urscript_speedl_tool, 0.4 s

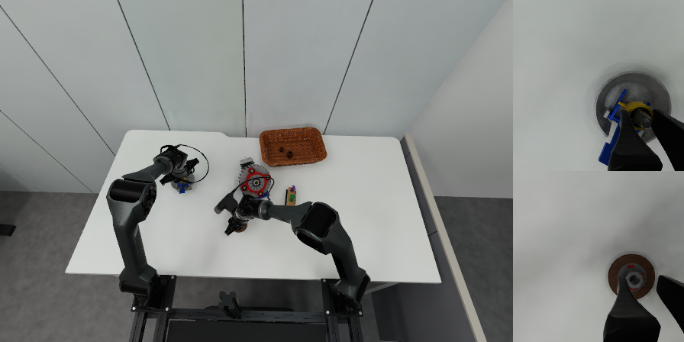R -54 965 370, -20 97 17, 62 -1 79, 37. L -295 943 549, -16 97 20, 77 -1 64, 28. Camera 1014, 1 85 52, 100 -2 0

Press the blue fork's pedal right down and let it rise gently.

speedl(in_tool([0.000, 0.000, 0.000, 0.00, 0.00, 0.00]), a=5) # right
rq_move(159) # right
speedl(in_tool([0.000, 0.000, 0.000, 0.00, -0.01, 0.00]), a=5) # left
rq_move(140) # left
